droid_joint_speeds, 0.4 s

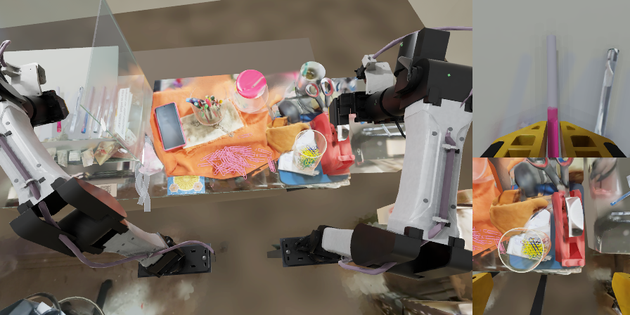R joints -18 83 98 -83 -7 -16, 291 -280 294, 40 1 -92, 0 -100 -1, 94. L joints 39 103 109 -64 15 23, 370 458 272, 55 14 -82, 22 -98 -1, 8. Camera -9 23 798, 38 -2 -93, -7 -100 -1

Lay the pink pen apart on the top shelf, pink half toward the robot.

[-0.31, 0.38, 0.14, 0.06, -0.10, -0.40, 0.00, 0.20, 0.21, 0.45, -0.35, 0.21, 0.29, 1.00]
